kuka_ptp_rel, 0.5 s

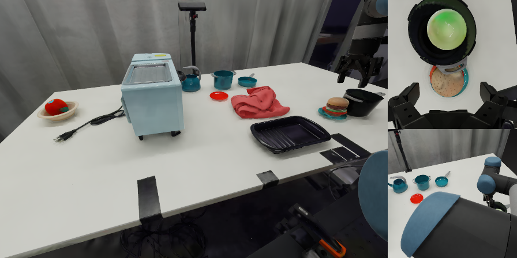R joints -231 -66 93 -110 -97 62, 449 -401 132, -18 1 -98, -91 38 17, 85. Camera 149 391 379, 74 -31 -60, -40 -91 -3

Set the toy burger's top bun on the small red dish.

PTP_REL {A1 -0.02, A2 0.11, A3 -0.06, A4 0.23, A5 0.38, A6 0.77}
GRIP(84.9)
